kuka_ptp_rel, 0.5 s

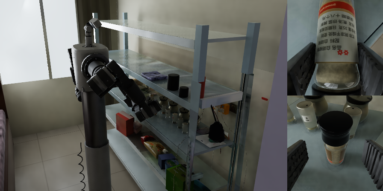R joints -54 102 14 -77 -19 64 63, 503 136 106, 79 35 -50, 41 -91 0, 58. L joints 82 73 93 100 -40 -75 -145, 429 267 26, 47 -41 -78, -65 -76 0, 39. Camera -287 -1655 904, 35 87 -34, 93 -37 0

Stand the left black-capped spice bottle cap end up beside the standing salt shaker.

R: GRIP(57.3)
L: PTP_REL {A1 -0.75, A2 -0.72, A3 -0.96, A4 0.15, A5 -4.10, A6 -0.32, A7 2.31}
L: GRIP(26.8)
